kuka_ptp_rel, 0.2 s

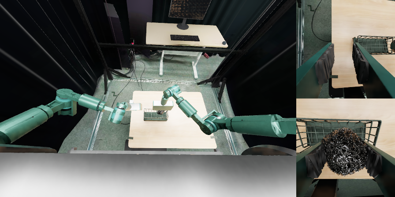R joints -71 99 75 -65 -3 84 32, 391 -121 162, 2 0 -100, 1 -100 0, 48. L joints 36 84 8 -92 -32 82 -111, 376 99 255, 36 -8 -93, 2 -100 9, 28. Torso joints 58. Base. Camera 60 1 987, 48 -2 -88, 1 -100 2

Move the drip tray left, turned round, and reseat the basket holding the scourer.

R: PTP_REL {A1 1.51, A2 -0.82, A3 -1.61, A4 3.64, A5 2.18, A6 -2.16, A7 1.13}
R: GRIP(44.8)
L: GRIP(28.3)
